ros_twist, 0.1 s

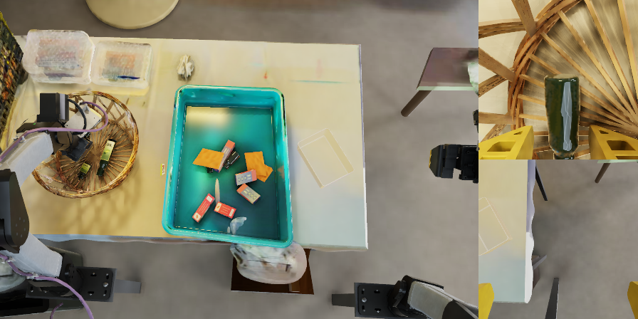R 274 -438 312, 44 3 -90, 3 -100 -2, 93. L 361 443 30, 28 11 -95, -50 -83 -24, 35. Camera -7 -13 1116, 30 2 -95, 6 -100 0

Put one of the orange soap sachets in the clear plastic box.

right_twist: {linear: {x: 0.000, y: 0.000, z: 0.000}, angular: {x: 0.00, y: 0.00, z: 0.00}}
right_gripper: {position: 0.093}
left_twist: {linear: {x: 0.003, y: -0.003, z: 0.000}, angular: {x: 0.00, y: 0.00, z: 0.00}}
left_gripper: {position: 0.035}
